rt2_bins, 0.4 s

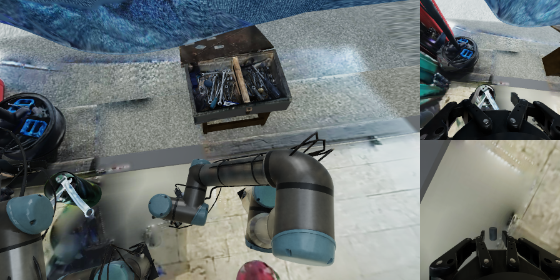R 129 59 27, 0 0 -100, -99 -11 0, 48. L 396 352 414, 36 -9 -93, -24 -97 0, 88. Camera -24 -44 1083, 34 -18 -92, -47 -88 0

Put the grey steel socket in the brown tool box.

0 128 128 127 128 128 126 232 128 128 128 128 128 128 1
